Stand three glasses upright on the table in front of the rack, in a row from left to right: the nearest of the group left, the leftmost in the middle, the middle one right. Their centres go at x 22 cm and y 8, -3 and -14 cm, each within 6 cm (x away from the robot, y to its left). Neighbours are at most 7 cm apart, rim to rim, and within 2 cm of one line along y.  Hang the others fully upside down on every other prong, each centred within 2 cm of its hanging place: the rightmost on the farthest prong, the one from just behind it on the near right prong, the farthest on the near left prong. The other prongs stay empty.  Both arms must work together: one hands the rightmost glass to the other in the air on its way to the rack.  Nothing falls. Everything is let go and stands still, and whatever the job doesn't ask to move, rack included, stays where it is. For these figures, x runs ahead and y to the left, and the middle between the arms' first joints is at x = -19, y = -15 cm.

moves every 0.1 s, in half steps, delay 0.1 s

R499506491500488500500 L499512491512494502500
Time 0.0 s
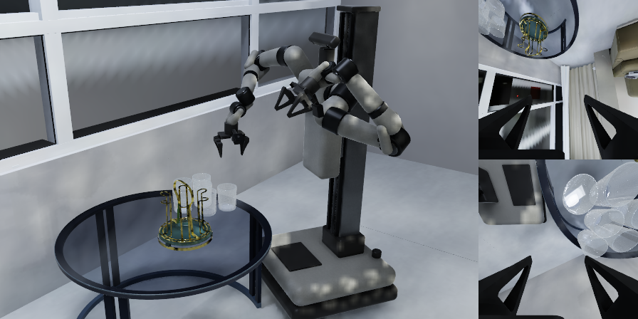C519 R489673750500600500406499466090e520585819 L533599647428563471538501407089e624623644

R498510476500476500500 L497526486522488504500
R498516465501462498500 L496540477536478507500
R501518453499452497500 L495550474543474510500e539534543
R499520452498452499500e477500470 L494554470548474509500e543530546
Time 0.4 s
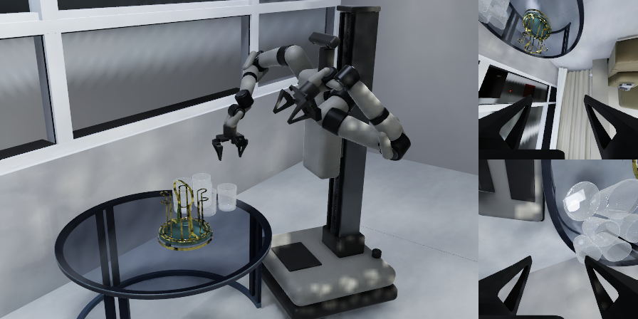C519 R487677744499600500419499442090e517586817 L531607642427565476550526417089e628628649

R500520455500452500500e476502467 L496556471546474509500
R495516451500450500500 L496554466546472509500
R494516448500450500500 L496552471545472511500
R497520452500452500500 L495554473546474509500
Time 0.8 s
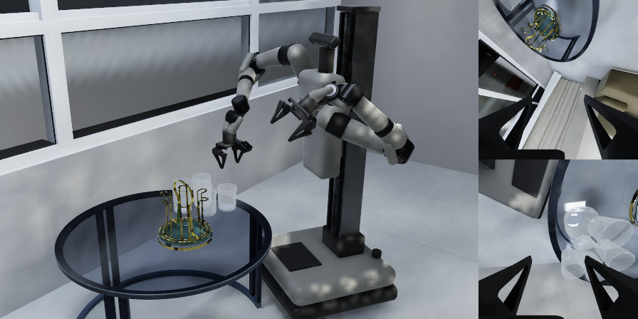C519 R487681738500600500439500421090e514588812 L530615636427566482560550438089e633634656

R497518452500452500500 L496552471545474511500
R497518452500450500500 L494550470545474511500
R497520452500450500500 L496550471545472511500e497540535
R500520455500456500500 L496550471545472511500e490544533
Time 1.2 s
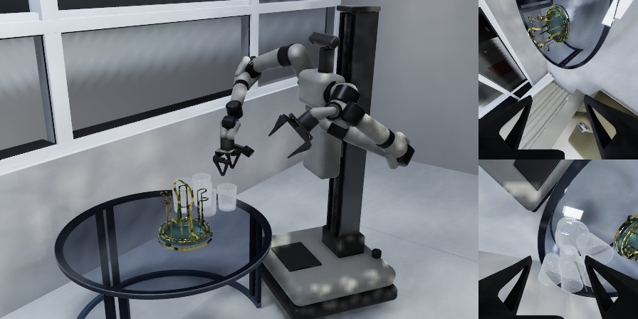C519 R485686728499600500473499404090e509592806 L529627629425565491565572474089e634641663

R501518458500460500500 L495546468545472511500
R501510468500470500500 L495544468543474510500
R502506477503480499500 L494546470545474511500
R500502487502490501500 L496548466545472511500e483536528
